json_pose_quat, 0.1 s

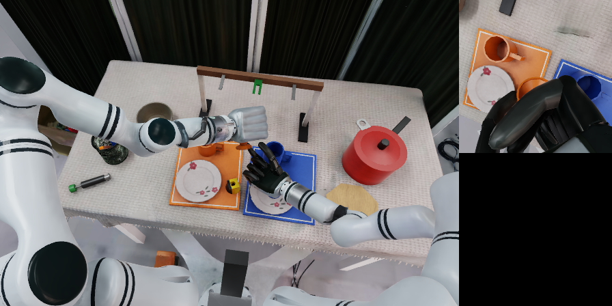R 397 -10 151, 79 30 53, 36 48 -80, 60, tips -27 91 126, -40 140 137, -37 79 86, -44 88 62, -63 86 55. L 412 26 168, 16 17 -97, 36 -93 -10, 48, tips 7 89 122, 25 129 144, 24 83 82, 40 84 70, 57 81 61. Camera 5 1 834, 47 7 -88, 15 -99 0
{"right": {"position": [0.397, -0.010, 0.151], "rotation": [0.792, -0.348, 0.335, -0.373], "gripper": 0.060, "thumb": [-0.027, 0.091, 0.126], "index": [-0.040, 0.140, 0.137], "middle": [-0.037, 0.079, 0.086], "ring": [-0.044, 0.088, 0.062], "little": [-0.063, 0.086, 0.055]}, "left": {"position": [0.412, 0.026, 0.168], "rotation": [0.071, -0.977, -0.180, -0.094], "gripper": 0.048, "thumb": [0.007, 0.089, 0.122], "index": [0.025, 0.129, 0.144], "middle": [0.024, 0.083, 0.082], "ring": [0.040, 0.084, 0.070], "little": [0.057, 0.081, 0.061]}}

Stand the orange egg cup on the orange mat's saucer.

{"right": {"position": [0.401, -0.038, 0.170], "rotation": [0.813, -0.339, 0.316, -0.354], "gripper": 0.067}, "left": {"position": [0.396, 0.047, 0.150], "rotation": [0.070, -0.968, -0.175, -0.167], "gripper": 0.000, "index": [0.025, 0.128, 0.144]}}
